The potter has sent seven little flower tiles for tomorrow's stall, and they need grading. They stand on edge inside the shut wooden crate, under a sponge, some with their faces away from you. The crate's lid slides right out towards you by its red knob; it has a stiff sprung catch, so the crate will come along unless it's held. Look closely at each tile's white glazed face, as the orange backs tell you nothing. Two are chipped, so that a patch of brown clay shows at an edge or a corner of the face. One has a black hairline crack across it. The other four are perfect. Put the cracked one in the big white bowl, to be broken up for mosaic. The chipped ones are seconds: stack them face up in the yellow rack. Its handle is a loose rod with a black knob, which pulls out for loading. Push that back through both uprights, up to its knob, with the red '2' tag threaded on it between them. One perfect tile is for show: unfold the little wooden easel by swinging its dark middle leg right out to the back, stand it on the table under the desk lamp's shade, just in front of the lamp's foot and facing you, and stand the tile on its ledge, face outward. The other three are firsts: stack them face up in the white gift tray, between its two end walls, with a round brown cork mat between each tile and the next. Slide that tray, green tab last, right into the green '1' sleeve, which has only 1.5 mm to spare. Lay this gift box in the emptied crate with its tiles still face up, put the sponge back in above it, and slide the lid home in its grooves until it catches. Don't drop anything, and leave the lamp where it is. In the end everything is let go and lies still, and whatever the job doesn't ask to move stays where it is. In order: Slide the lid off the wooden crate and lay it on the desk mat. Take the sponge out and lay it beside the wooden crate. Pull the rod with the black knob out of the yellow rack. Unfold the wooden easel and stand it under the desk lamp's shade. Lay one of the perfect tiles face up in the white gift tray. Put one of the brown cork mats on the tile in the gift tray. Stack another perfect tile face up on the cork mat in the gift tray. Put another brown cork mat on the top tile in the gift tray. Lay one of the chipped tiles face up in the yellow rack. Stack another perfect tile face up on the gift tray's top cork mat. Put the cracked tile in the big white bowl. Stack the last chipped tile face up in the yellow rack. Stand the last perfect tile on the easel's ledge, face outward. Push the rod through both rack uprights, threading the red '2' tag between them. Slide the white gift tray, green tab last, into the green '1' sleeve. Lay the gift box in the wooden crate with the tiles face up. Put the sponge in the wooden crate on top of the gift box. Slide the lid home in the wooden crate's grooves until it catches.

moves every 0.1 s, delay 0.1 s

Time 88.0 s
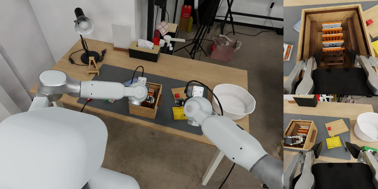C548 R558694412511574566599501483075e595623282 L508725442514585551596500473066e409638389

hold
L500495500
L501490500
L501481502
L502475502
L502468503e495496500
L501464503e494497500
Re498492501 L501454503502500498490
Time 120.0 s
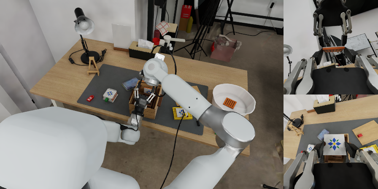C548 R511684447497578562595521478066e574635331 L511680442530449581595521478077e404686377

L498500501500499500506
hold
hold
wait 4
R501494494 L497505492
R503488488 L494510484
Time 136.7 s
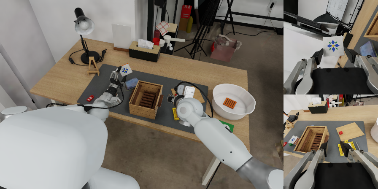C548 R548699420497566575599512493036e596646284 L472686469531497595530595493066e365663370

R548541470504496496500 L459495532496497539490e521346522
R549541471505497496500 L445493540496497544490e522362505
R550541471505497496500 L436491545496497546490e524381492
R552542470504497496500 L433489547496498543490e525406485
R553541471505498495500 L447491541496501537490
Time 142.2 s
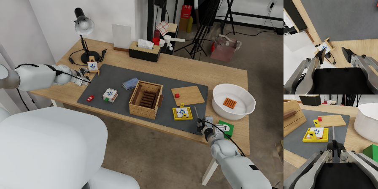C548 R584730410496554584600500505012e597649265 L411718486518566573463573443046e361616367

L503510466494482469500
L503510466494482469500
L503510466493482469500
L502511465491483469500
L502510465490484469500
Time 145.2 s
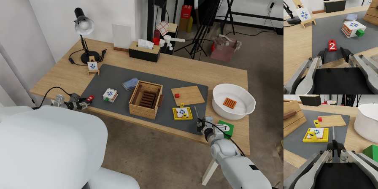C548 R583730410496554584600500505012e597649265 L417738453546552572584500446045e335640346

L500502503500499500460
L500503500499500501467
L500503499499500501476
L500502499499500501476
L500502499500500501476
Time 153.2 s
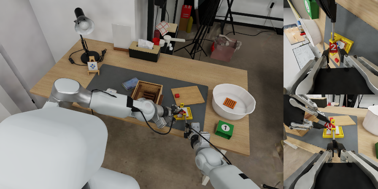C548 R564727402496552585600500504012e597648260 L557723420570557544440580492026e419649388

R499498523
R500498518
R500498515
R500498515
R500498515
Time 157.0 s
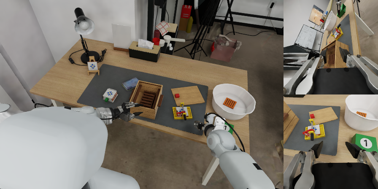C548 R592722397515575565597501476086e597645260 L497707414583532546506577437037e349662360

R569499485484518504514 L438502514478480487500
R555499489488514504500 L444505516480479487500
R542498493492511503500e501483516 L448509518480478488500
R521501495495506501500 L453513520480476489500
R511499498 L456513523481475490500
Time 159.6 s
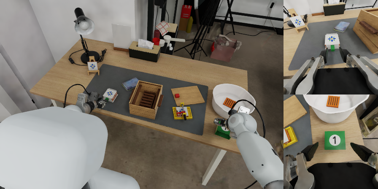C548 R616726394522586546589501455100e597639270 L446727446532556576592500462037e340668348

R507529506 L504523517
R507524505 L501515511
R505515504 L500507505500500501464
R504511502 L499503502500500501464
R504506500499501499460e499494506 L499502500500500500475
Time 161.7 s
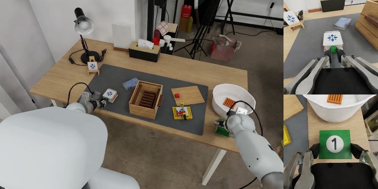C548 R614727398518587546593500464080e597634275 L448727449536559572589500455016e342668350

R453456519501475500490 L518437499504522498490
R450461518500473500490 L517443499504524498490
R453463517500474499490 L516450500504523498490
R452471517500474499490 L515462500503523498490
R449476518500473499490 L516470499503523498490
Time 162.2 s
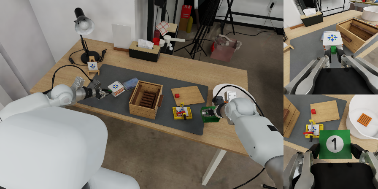C548 R587709407493586550599501512080e593618282 L458706444566556550561499421016e339659349

R446484520500473499490e485472533 L517480499503523498490
R443487522501473500490e481472539 L520487497502525498490
R444494520500473499490 L520490498502525498490
R444500520500473499490 L519490500502524498490
R440502522500472500490 L518491499502524498490
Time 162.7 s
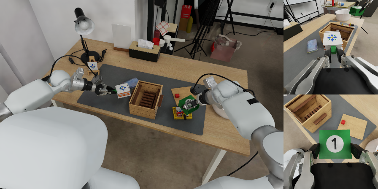C548 R557704417470586541581500558080e584609301 L466703439582555516520499402016e346659358

R439500523500471500490 L519491499501524498490
R440500523500470499490 L519491500501521497490
R440500524501469500490 L520491501502519496490
R440500525501468500490e463522556 L520494502501512495490
R441501525501468500490e457530558 L523496503500506495490
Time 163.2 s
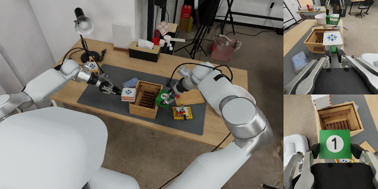C548 R522704427452587515530501595080e567611329 L475703436585550485483499401016e361661371

R452499522501476501490 L519496501500503495490
R468500518501484500490 L516496499500502495490
R488499511501493500490 L509495500500500497490
R495499506 L506493500
R501500502 L504491500
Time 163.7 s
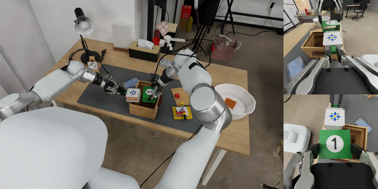C548 R511704432450586505511500599080e555618342 L480705436586547483482499402016e366663374

L503491500
L503492501
L503492501
L503494500
L502495500
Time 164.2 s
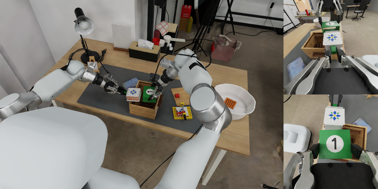C548 R511704432450586505511500599080e555618342 L480704436587547483482499402016e366663374

L502496500
L501498501
hold
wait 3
L502498499501500500490
L504496499502500500490
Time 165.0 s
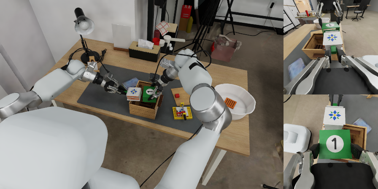C548 R511704433450586505511500599080e555618342 L481702436587546484482500402016e366663374

L504495498
L504498499
L505500500
L505501500
L503503501
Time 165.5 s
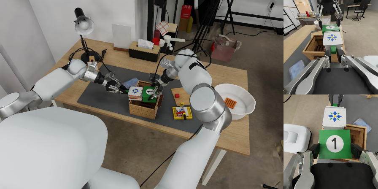C548 R511704433450586505511500599080e555618342 L484701436587546484481501402016e366662374

L500506504
L499505504
L500503500501498503490
L501500497501496506490
L502497496502495507490
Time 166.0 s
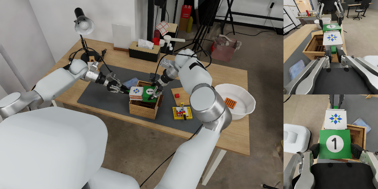C548 R511704433450586506511500599080e555618342 L484701436586549487485501401016e366662374

L502496496502495507490
L502496495502496507490
L500497497501497505490
L502499498
L504501499
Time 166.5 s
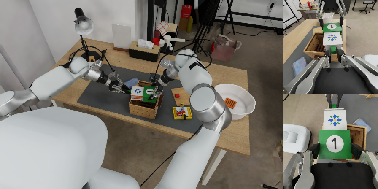C548 R511704433450586506511500599080e555618342 L486699435582557493491502400016e364659374

L506501498
L508500498
L506500498
L503501499
hold
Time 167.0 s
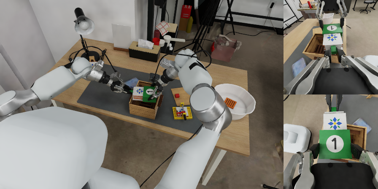C548 R511704433450586505511500599080e555618342 L488699434582557494491502400016e365659374

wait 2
L509501499
L518501498
L522501497
L521502497
L518502498
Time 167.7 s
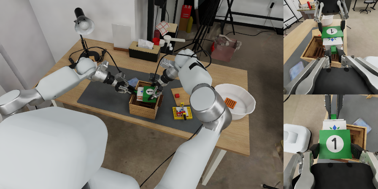C548 R511704433450586505511500599080e555618342 L496700433582557494491502400016e369659376

L516501498
L513501499
L511501499
L506501500
hold
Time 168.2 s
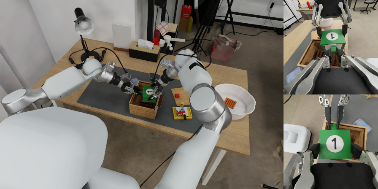C548 R511704433450586505511500599080e555618342 L502700433582557494491502400016e372660378

hold
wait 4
L499501500500500500521
L499501500500500500521
L499501500500500500518
L499502500500500500506
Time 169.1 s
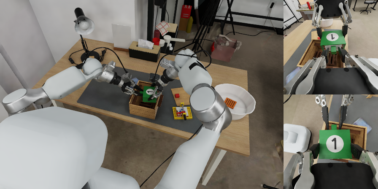C548 R511704433450586505511500599080e555618342 L502700433582557493491502400035e372660378

hold
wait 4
L493493501
L486486501
R499501506500503500490 L479478509501497502500
R498503512500505500490 L476474515500495503500
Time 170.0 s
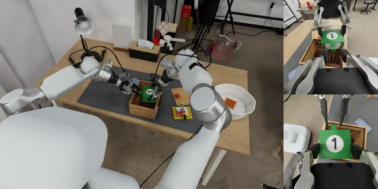C548 R511704433450586506512500599080e554619343 L497697434581558495492501400036e371658378

R497505520499509500490 L478481535500488506540
R497506526499512499490 L481491554500480510540
R497505523500510499490 L484497561499479511540
R498503516500507500490 L486498559498481510536
R500501508500504501490 L486510555498482509524
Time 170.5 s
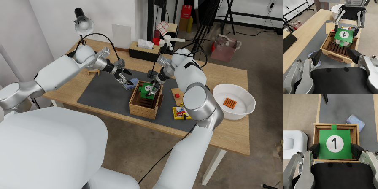C548 R509707443452587513527501596080e551622346 L487693458569570516522500402088e373651380

R500500504e503506500 L487520549498483508513e522475511
L488536539497486508500
L487545536498488508500
L489554530497489506500
L491559526496489505500
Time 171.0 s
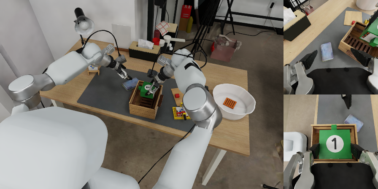C548 R509707444452587513528501596080e551624347 L482709479555578529545501410101e384647385

L493548520497492504500
L496534514498494503500e520503504
L497516508499497502500e510496503
L497505504
L500497503
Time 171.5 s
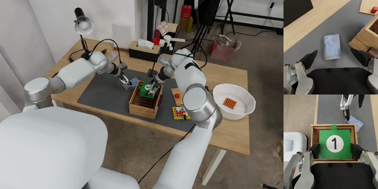C548 R509707444452587513528501596080e551624347 L480724484549582530552500415101e393651386

L501498501
L502499500
L502499500
L502498500
hold
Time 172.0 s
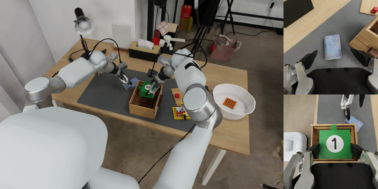C548 R509707444452587513528501596080e551624347 L480724485549582530552500415101e394651387

hold
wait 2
R500508499 L503511503
R500516499 L507522506
R499526498500500499490 L510534507
R498531497 L510538509
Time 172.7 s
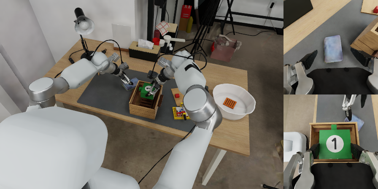C548 R509712444452587514529500596080e552627347 L484730487550581531551501414101e399653387

R499531496 L507529507
R500529497e505519501 L503519505
R501526499e504519501 L499508504500499500469
R498523501 L498504501500499500469
R498518501 L498503500500500500477
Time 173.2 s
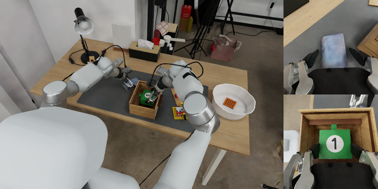C548 R510726443453587514529501596080e552634348 L486737489549581531552501415076e408657387

R498514500 L499503499499500500494e500495501
R498507501 L498503499e501495501
R499503501 L497502500
R499500500501500500514
R499500500500500500512
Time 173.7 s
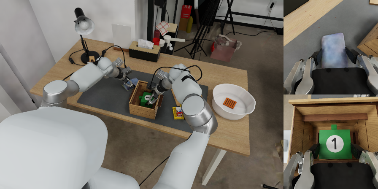C548 R509730443453587514529500596081e552636348 L486738489549582531552501414071e408656388

R499499500500500500510
hold
R499502499
hold
hold
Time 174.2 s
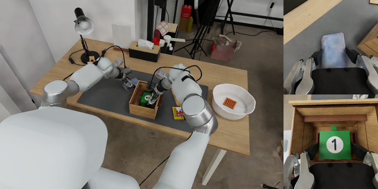C548 R509729444453587514529500596091e552635348 L486738489549582530552500415071e407656388

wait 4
R501489499 L500491501
R501478499 L500483500
R500461501 L501470499
R499452501 L501463498500501499500
R511452505501508501500 L491453490501509499500
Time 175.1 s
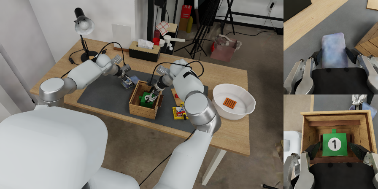C548 R509717443453587514530501595091e556630345 L485729489549582530552500415071e403650388

R523457507501516501500e527481479 L479449482500516500500
R540469508501525501460e538487470 L475454476501520501500
R544475510502531502460 L483460470501522501500
R552487508501532502465 L504478457500525501500
R552494508502531502484 L520489450500525500500
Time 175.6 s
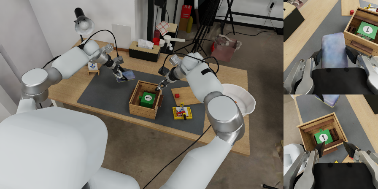C548 R531703448464586536571500571052e568623334 L477708475557582511519501402071e394639387

R550510508502530501495 L537498447500524500500
R544523506501528502500e515507485 L544500451500521501500
R537540505500525502500e509512493 L553500454500519501500
R540549504500524499500 L557500456500518500500
R528543502500518500500 L549505464500515500500
